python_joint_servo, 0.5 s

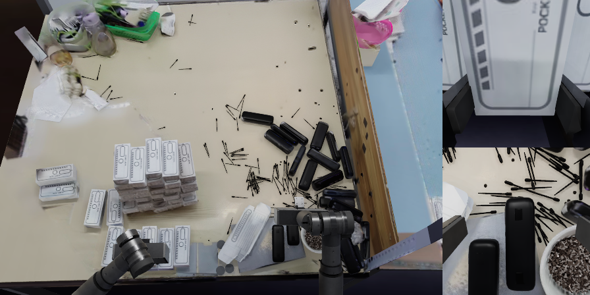R joints 111 -93 -93 -110 -4 107 5, 424 -267 112, 39 -2 -92, -5 -100 0, 80. L joints -91 -92 149 -121 0 123 -59, 291 206 57, 1 0 -100, 1 -100 0, 45. Camera 25 -41 1354, 46 1 -89, -2 -100 -1
right.servo_j([1.929, -1.619, -1.630, -1.912, -0.073, 1.867, 0.079])
right.gripper.move(0.080)
left.servo_j([-1.594, -1.602, 2.596, -2.116, 0.006, 2.153, -1.030])
left.gripper.move(0.045)

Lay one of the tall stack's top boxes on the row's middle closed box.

left.servo_j([-1.591, -1.602, 2.596, -2.112, 0.008, 2.150, -1.030])
left.gripper.move(0.060)
